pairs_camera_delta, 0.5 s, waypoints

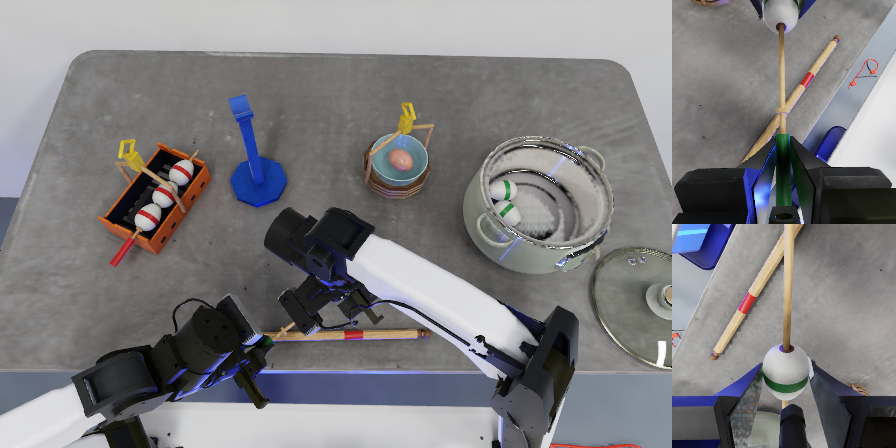R 18 95 746, 12 28 95, -60 -75 29, 41. L -109 183 712, 48 3 88, 60 72 -35, 13. Camera 852, 2 -45 -89

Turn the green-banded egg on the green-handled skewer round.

R: position x=-2 y=+1 z=+0 rotation rx=-0.1 ry=-0.1 rz=+0.2 grip=+17 | L: position x=+0 y=+0 z=+0 grip=-13
